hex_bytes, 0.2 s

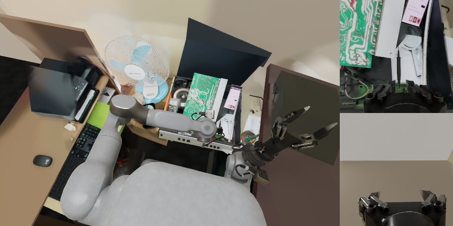R 382 408 151, 42 -84 35, 88 28 -38, 88. L 278 967 269, 44 87 20, 89 -41 -20, 22. Camera 1028, 0 93 37, 100 0 0

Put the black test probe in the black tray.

8008008008008008000008007FF82F800800800BF7
